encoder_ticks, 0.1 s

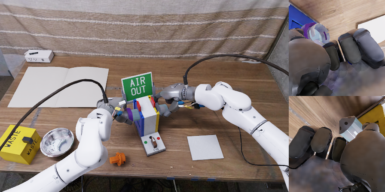R joints -22 -48 -43 -93 -29 15 32, 584 -93 102, -11 33 -94, -95 -31 0, 45, tips -17 -140 238, -16 -193 238, 4 -138 136, 28 -137 128, 36 -151 114. L joints 37 32 52 -126 72 58 -50, 529 57 133, 7 -21 -98, 94 35 -1, 63, tips -63 133 223, -62 208 224, -24 140 124, -1 144 121, 16 150 113. Camera 27 -1 824, 66 -2 -75, -1 -100 1
1796,1503,1560,995,1717,2218,2408,45,-17,-140,238,-16,-193,238,4,-138,136,28,-137,128,36,-151,114,2472,2415,2639,615,2862,2710,1478,63,-63,133,223,-62,208,224,-24,140,124,-1,144,121,16,150,113

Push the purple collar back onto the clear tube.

1796,1503,1560,995,1717,2218,2408,0,-17,-139,238,-16,-193,238,4,-138,136,28,-137,128,36,-151,114,2457,2390,2657,639,2875,2714,1477,20,-63,133,223,-62,208,224,-24,140,124,-1,144,121,16,150,113
